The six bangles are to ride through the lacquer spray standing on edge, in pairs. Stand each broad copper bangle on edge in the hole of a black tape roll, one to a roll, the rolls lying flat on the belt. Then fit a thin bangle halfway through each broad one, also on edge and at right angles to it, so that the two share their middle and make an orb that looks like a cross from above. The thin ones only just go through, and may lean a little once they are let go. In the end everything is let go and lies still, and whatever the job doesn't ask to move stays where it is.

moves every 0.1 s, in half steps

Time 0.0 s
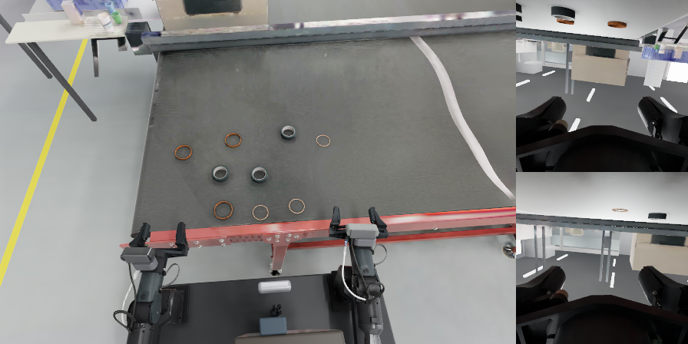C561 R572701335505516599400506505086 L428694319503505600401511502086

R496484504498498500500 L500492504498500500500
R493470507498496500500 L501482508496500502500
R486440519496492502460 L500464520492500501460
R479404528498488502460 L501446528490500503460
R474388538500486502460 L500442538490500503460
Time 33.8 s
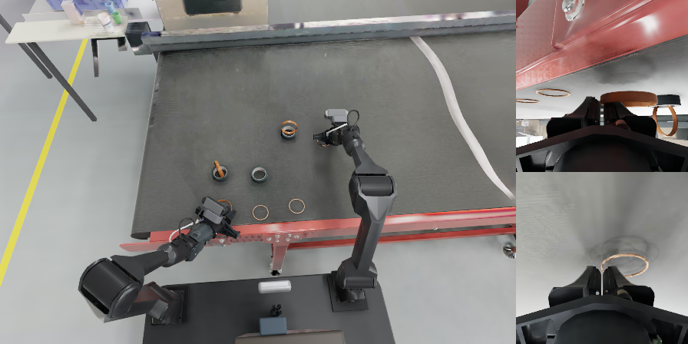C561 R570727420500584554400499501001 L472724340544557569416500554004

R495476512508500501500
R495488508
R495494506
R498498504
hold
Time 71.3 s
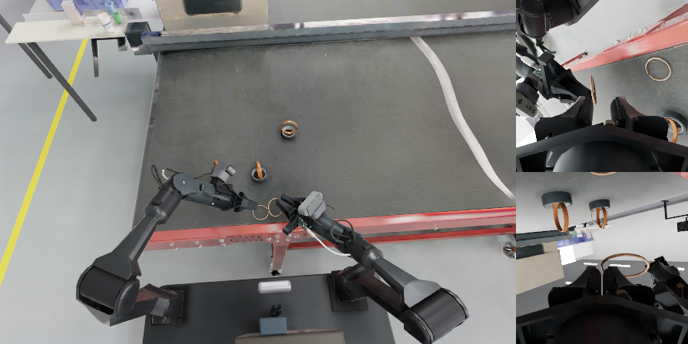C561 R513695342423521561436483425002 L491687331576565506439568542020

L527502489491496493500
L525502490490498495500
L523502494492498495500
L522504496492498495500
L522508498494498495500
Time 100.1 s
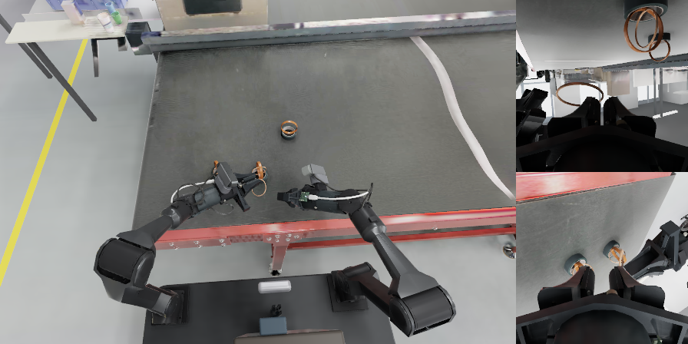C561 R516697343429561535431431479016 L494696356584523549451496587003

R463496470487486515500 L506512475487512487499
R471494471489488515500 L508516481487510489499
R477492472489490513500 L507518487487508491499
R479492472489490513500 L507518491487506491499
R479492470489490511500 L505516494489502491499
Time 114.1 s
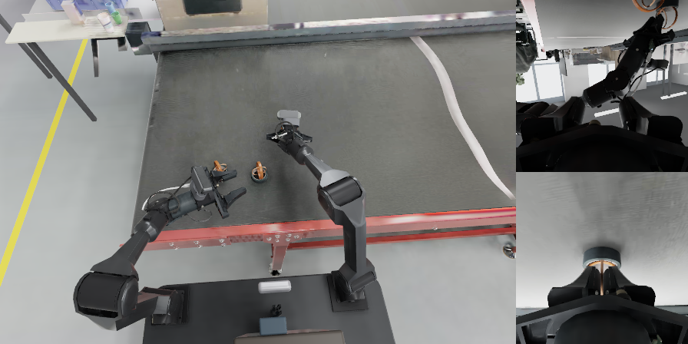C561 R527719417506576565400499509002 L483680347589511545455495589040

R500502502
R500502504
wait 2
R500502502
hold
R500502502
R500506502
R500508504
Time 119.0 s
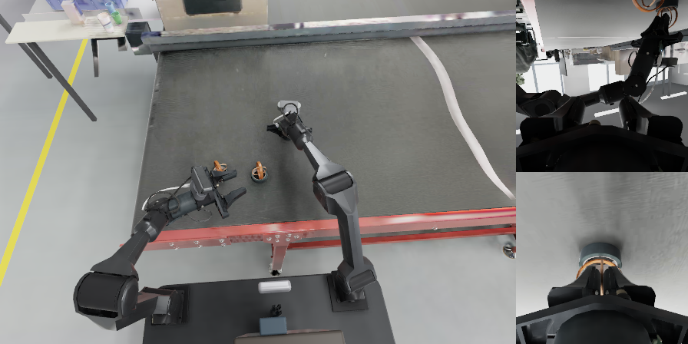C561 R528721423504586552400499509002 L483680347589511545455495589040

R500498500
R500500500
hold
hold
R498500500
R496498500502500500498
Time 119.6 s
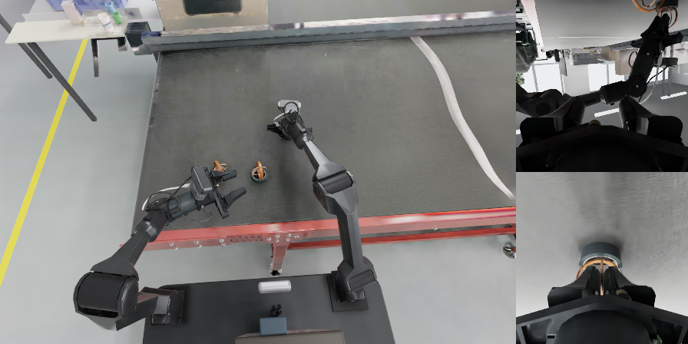C561 R528721424504586551400499510002 L483680347589511545455495589040

R496498500
R496500500504500500498
R496500498
R494500497506498499498
R496500498506498499498
R498500498506500499498
R498500498506500499498
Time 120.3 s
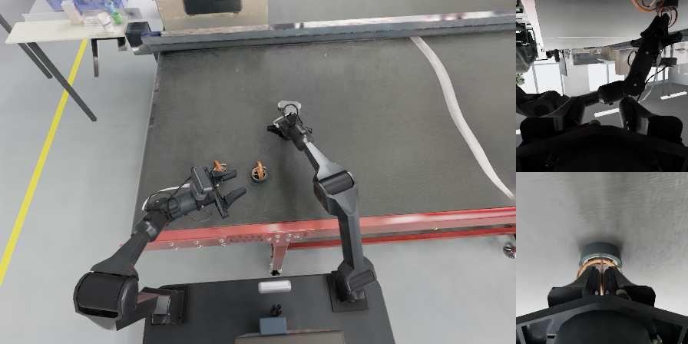C561 R528721423504584553400499509002 L483680347589511545455495589040

R498500498506500499498
hold
R500502498506500501499
hold
R498502498506500501498
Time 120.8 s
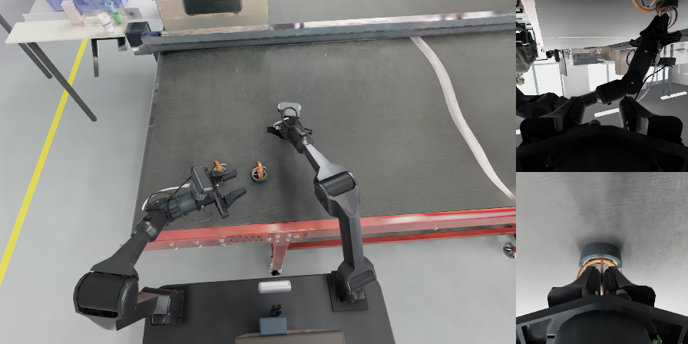C561 R528721423504583556400498509002 L483680347589511545455495589040

hold
R498502498504500498498
hold
R500502498504500498498
R500502498
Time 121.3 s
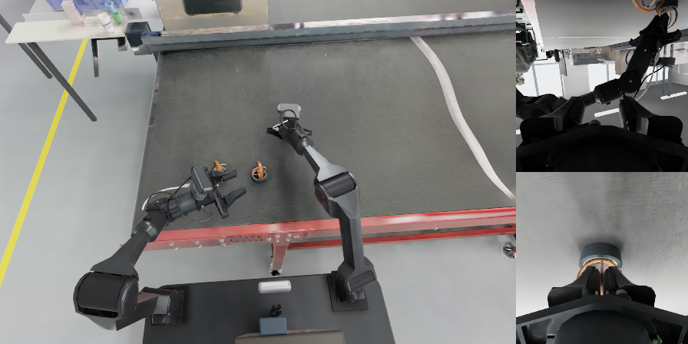C561 R528721423505581559400499510002 L483680347589511545455495589040

R500502498504500500498
hold
hold
hold
hold
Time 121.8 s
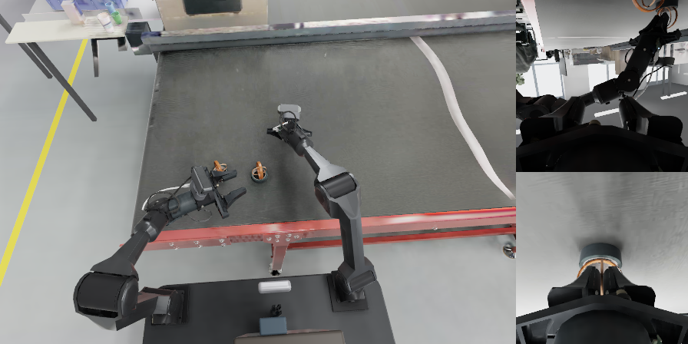C561 R528721423504580560400498510002 L483680347589511545455495589040

R500502498500500500518
R500502498500500500518
R498500500500498500512
R498492504
R498492504
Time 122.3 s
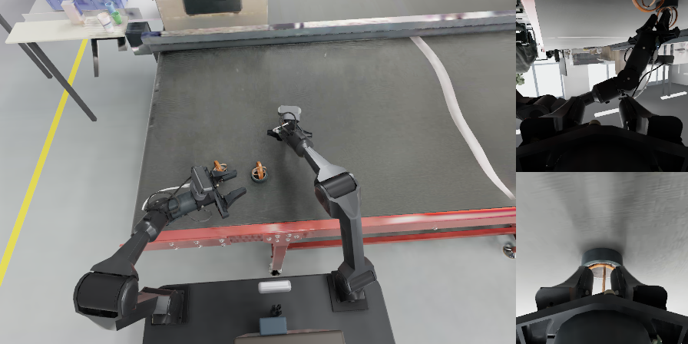C561 R528723422505581559400499510019 L483680347589511545455495589040

R498492504
R498492504
R498492504
R498492504
R496490498
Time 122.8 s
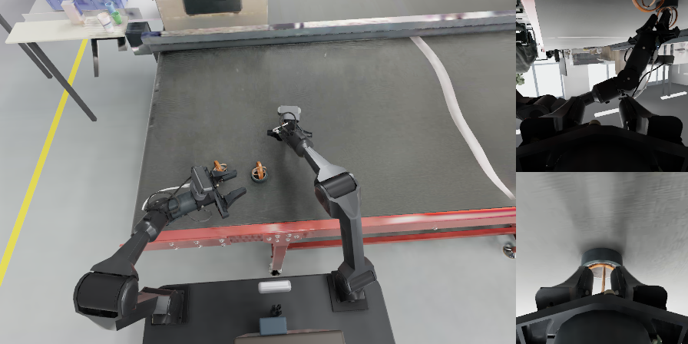C561 R528723422505581559400499509019 L483680347589511545455495589040

R497486494
R498482484
R497484474
R496474461498500498520
R494460455498500498520
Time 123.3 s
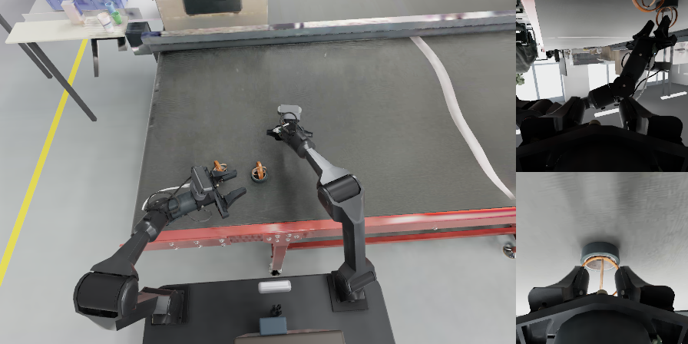C561 R527717419503580560400498508034 L483680347589511545455495589040

R498448458500500500510
R504444460502502500500
R505454468502502500500
R505466472502502500500
R504482480
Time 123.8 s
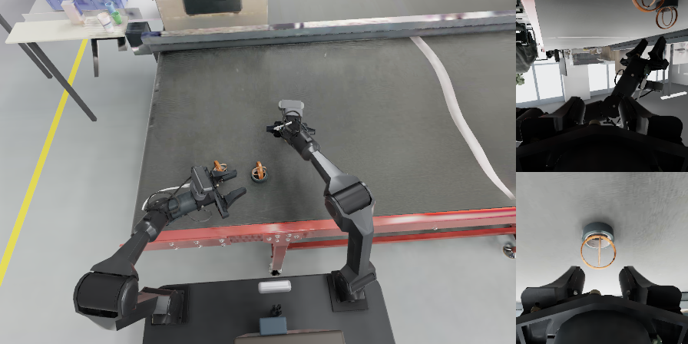C561 R526703413501577564400495508039 L483680347589511545455495589040

R504494484498502500500
R505506488
R503512492
R503518492
R503518494
R503518494
R503518494
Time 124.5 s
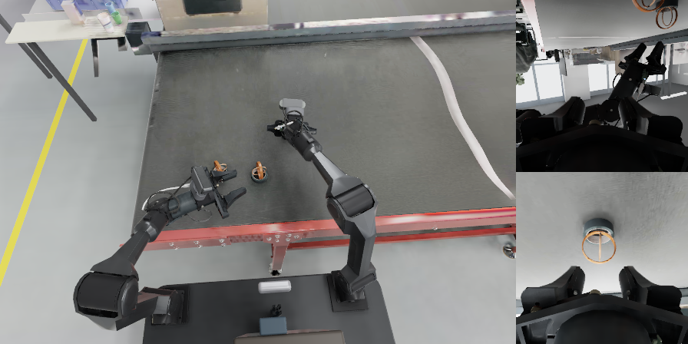C561 R527701412501576565400495508039 L483680347589511545455495589040

R501516494
R500514496
R500510498
R500508500
R500506500
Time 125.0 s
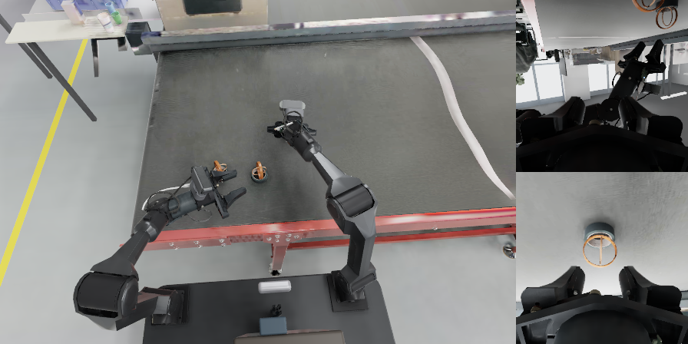C561 R527702412502577564400496508039 L483680347589511545455495589040

R500506500
hold
hold
hold
hold
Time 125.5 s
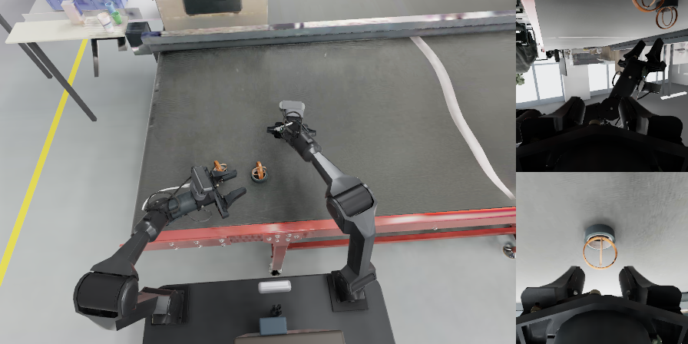C561 R527703412502577563400496509039 L483680347589511545455495589040

hold
hold
hold
hold
hold
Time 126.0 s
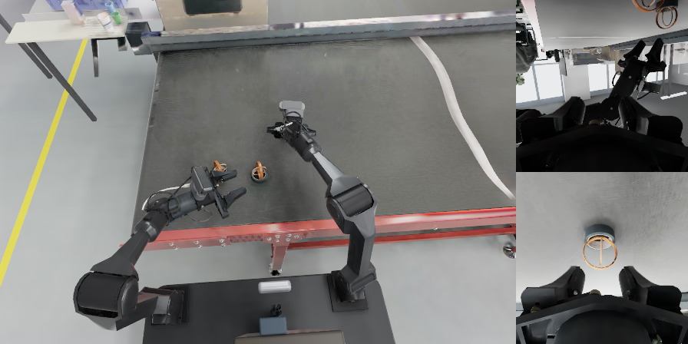C561 R527703412502577563400496509039 L483680347589511545455495589040

hold
hold
hold
hold
hold
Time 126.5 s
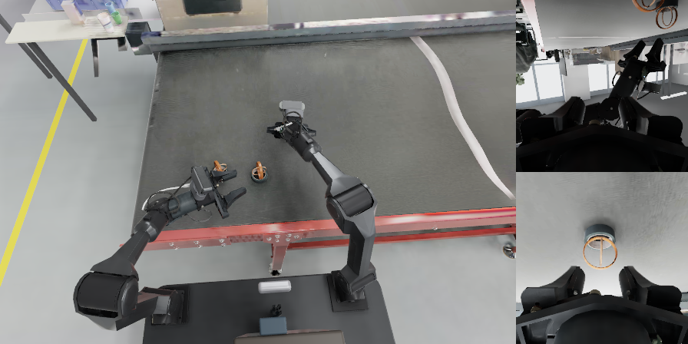C561 R527703412502577563400496509039 L483680347589511545455495589040

done
